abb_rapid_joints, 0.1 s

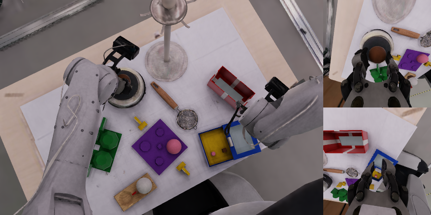R joints -2 -37 -47 -121 122 16 -63, 218 -280 105, 8 -23 -97, -94 -34 0, 20. L joints 34 -88 -34 -46 55 -25 -59, 500 13 110, 14 -26 -96, -87 -50 1, 48. Camera 230 20 1024, 16 -8 -98, -46 -89 0
T_ROB_R: MoveAbsJ [-2.1,-37.0,-46.8,-120.7,122.3,16.4,-63.2], vmax, fine, tool0;
T_ROB_R: g_MoveTo 19.9;
T_ROB_L: MoveAbsJ [34.1,-88.0,-33.8,-45.9,55.3,-24.9,-58.9], vmax, fine, tool0;
T_ROB_L: g_MoveTo 48.1;

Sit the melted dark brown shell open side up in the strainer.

T_ROB_R: g_MoveTo 19.7;
T_ROB_L: MoveAbsJ [34.3,-87.8,-33.8,-46.3,55.4,-24.8,-59.1], vmax, fine, tool0;
T_ROB_L: g_MoveTo 42.9;
